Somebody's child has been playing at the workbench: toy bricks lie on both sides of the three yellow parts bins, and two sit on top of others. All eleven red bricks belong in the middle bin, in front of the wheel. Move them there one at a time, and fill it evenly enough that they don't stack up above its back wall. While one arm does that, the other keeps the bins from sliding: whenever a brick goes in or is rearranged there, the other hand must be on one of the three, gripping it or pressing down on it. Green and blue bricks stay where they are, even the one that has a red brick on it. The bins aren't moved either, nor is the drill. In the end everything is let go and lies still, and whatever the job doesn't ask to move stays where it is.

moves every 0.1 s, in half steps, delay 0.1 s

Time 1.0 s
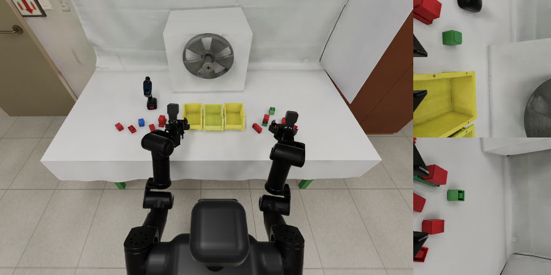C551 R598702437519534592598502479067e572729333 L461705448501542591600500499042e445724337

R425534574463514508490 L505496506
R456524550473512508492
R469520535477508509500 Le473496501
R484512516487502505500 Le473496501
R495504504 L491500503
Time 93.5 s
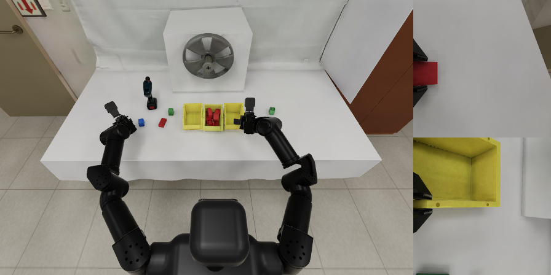C551 R553716455502564577600500497010e589689344 L365725453443562554569500572031e406686338

L497498501500500500470
L498500499500500500470
L502496501
hold
hold
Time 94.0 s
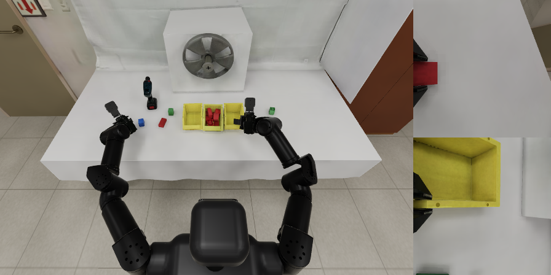C551 R553716455502564577600500497010e589689344 L365724453443562555569500572031e405686337

hold
L501486498
L506472499
L544458503502508497490
L580452504503516495490
L610456505506524495490
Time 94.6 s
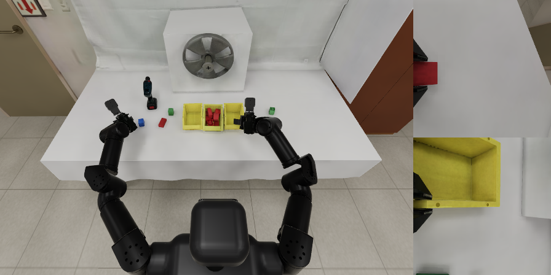C551 R553716455502564577600500497010e589689344 L370719453445562556571499570031e404685336

L624464503506526492490
L633468501504528491490
L633468501506528492490
L632472498507526493490e504526501
L632474498507526493490e511530505
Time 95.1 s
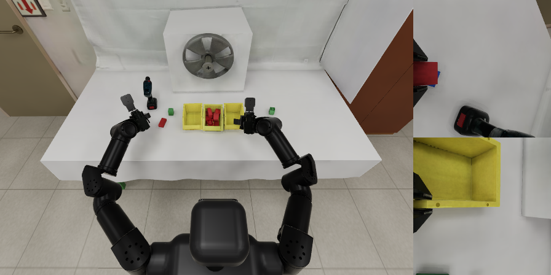C551 R553716455502564577600500497010e589689344 L401709453464562570585490552031e400686333

L638478500510528492490
L636478499512526493490
L639482498509524494490
L641482500509524494490
L639484498507524493490
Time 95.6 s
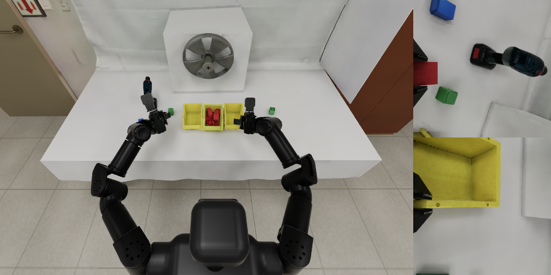C551 R553716455502564577600500497010e589689344 L435703453483557581593482532031e404691336

L638488497503522492490e550518527
L638490497498522492490e562514530
L638494497497522491490
L632496498494520491490
L638494497491522492490
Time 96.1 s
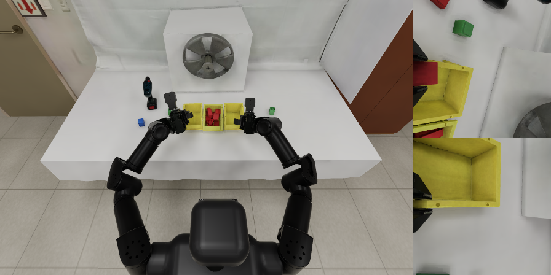C551 R553716455502564577600500497010e589689344 L469701453503557582596475514031e417693343

L638494497490520493490
L633496497492518494490
L618500498496514495490
L600502499498512496490
L570502500498508499490
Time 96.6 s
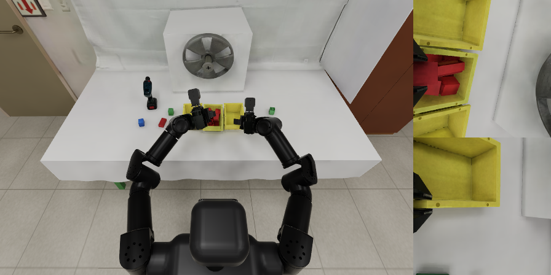C551 R553716455502564577600500497010e589689344 L502700452519561577595470500031e436687348

L550500498
L524500500
L513500499
hold
hold
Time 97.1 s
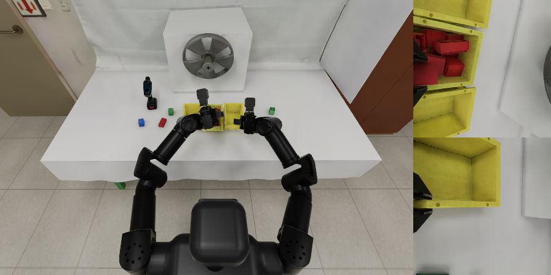C551 R553716455502564577600500497010e589689344 L510701452521562576595470498031e443686349

hold
hold
hold
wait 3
L501512498503502495490
L505524496507504490490
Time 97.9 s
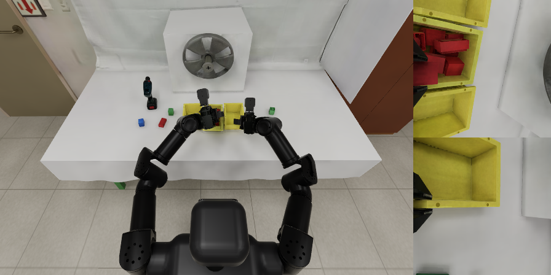C551 R553716455502564577600500497010e589689344 L511700452522561576595469497031e443686349

L499554494503502495490
L498570496
L499560497
L498546499
L498522499
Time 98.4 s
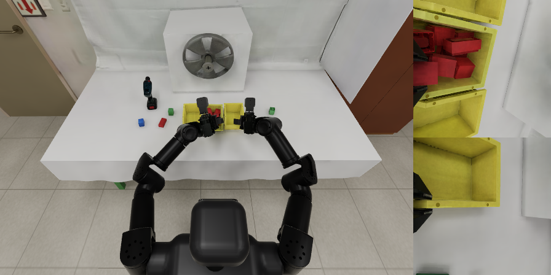C551 R553716455502564577600500497010e589689344 L511711452525558578594466495031e439695348

L497512498e488500499
L496504499501500498514e488494499
L496500499500500500505
hold
hold
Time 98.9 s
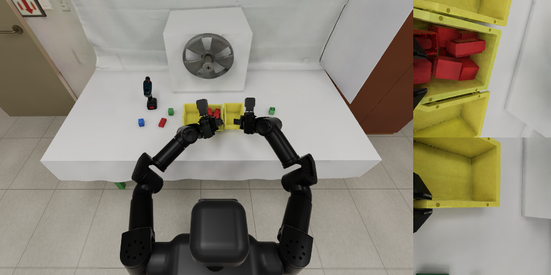C551 R553716455502564577600500497010e589689344 L511713451525558577594466495037e438695348

hold
hold
L498484499
L499468497
L472462498503502502500
L446466497504504508500
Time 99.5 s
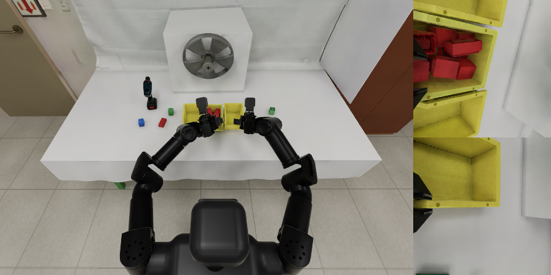C551 R553716455502564577600500497010e589689344 L510710451525558577594466495036e436693348

L408480500507504512500
L390490497510504514500
L375504499516504516506
L377514498520504514506
L374524496514504515507
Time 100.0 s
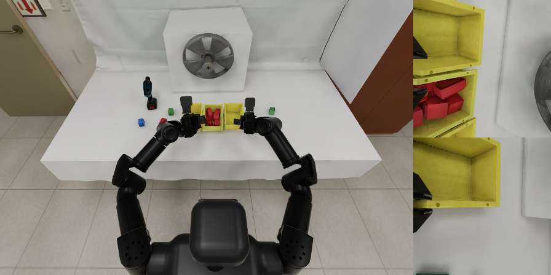C551 R553716455502564577600500497010e589689344 L485706451522552582597478488039e418692343

L372528495509506516500
L371526497504508515500e433506456
L367528496499506516500e444502462
L370526496491504513500
L366526498488504514500
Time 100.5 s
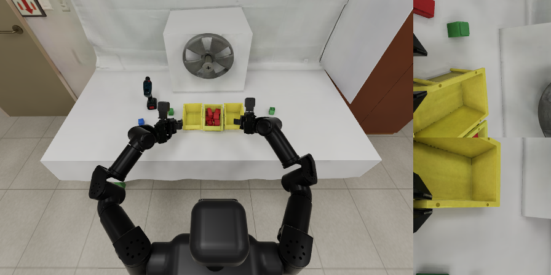C551 R553716455502564577600500497010e589689344 L453712450521551583598492481044e400693333

L374520501487504513500
L385520498484502513500
L420512501486500510500
L448506501489498505500
L480504501493500503500
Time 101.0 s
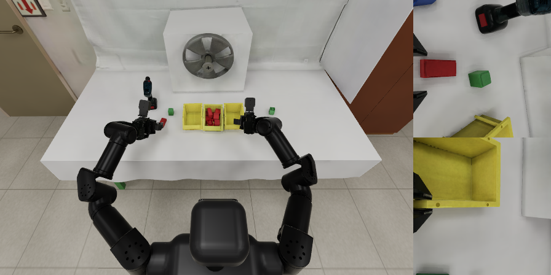C551 R553716455502564577600500497010e589689344 L426717450517563576598499478044e395686330

L497502501
hold
hold
hold
L505514511
L509524523
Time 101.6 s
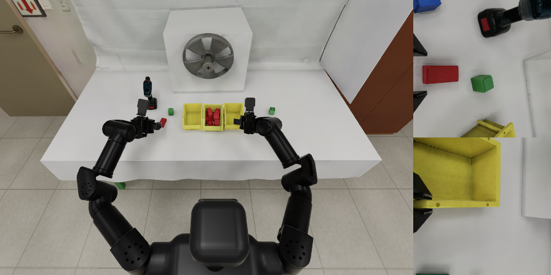C551 R553716455502564577600500497010e589689344 L425717450517564575598500478044e396685331

L514538536
L514550546
L511546537
L505536525
L499518512500500500460
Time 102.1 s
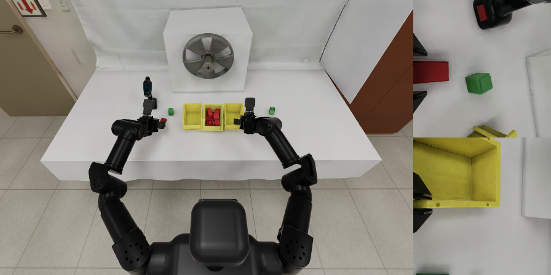C551 R553716455502564577600500497010e589689344 L428725459517564575597500478044e404686337

L501508503500502500460
L500504500500502500469
L498504499500500500471
L498504499500500500471
L498504499500500500471
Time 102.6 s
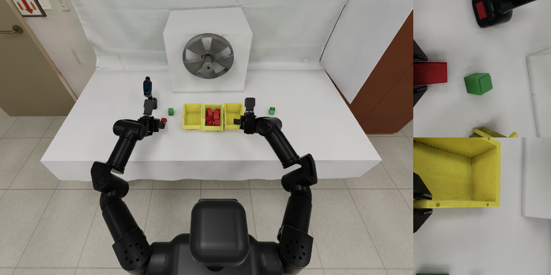C551 R553716455502564577600500497010e589689344 L428726461518564575597500477031e405686337

L498504499
L498504499
L498504499
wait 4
L500482500
L501462498
L517414500500496500490
L539374503504494501490
L583370503512492501490
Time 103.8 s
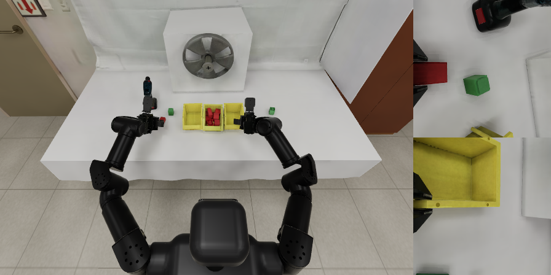C551 R553716455502564577600500497010e589689344 L429719459515566573598500479031e407684338

L612398496516486501490
L643442489519488501490e539546522
L652474488521488502490
L657496484509488501490
L655498483499486502490
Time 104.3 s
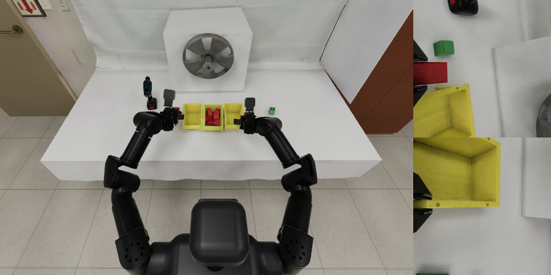C551 R553716455502564577600500497010e589689344 L457703457500556583600507495031e418686343

L653494486494486501490
L647496487492488502490
L632492488492490502490
L622490489494490501490
L583490492497492501490
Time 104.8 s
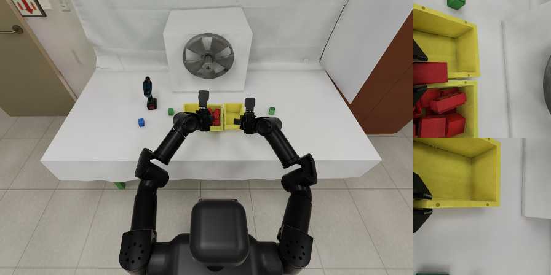C551 R553716455502564577600500497010e589689344 L493705454489562578599510506031e445685349

L555490494
L514486505504496505490
L498484506505498506490
L498486503
L500488500
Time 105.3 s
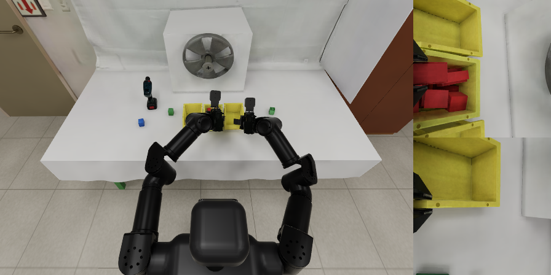C551 R553716455502564577600500497010e589689344 L502705453486562577599511509031e454677348

L503488499
L502488501
L502490501
L502494501
hold
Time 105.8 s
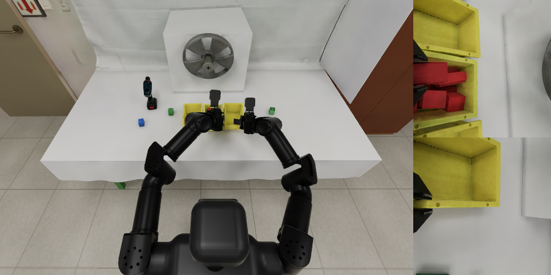C551 R553716455502564577600500497010e589689344 L502704453486562578599511509031e454677348

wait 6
L500508500498502499490
L500518500494502498490
L497536501493500500490
L496548502
L500542500
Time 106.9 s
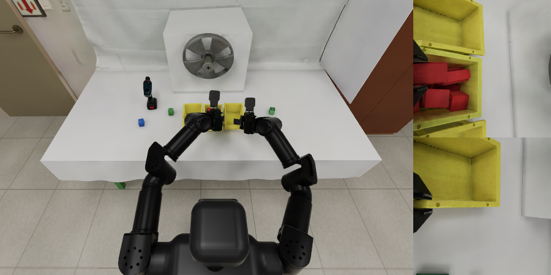C551 R553716455502564577600500497010e589689344 L503707453488564576599509508031e454677348

L499534497
L496516499499502502514
L494510501499502502505
L494506501
L496506499
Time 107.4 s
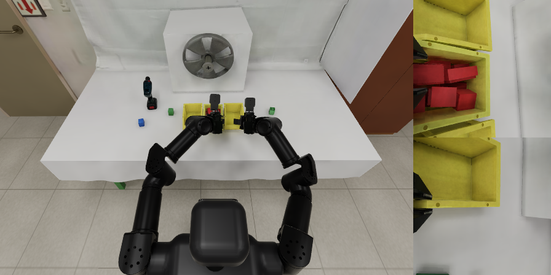C551 R553716455502564577600500497010e589689344 L503712453488564576599510507036e454680349

L496506499
L494506501
L496506499
L497504501
hold
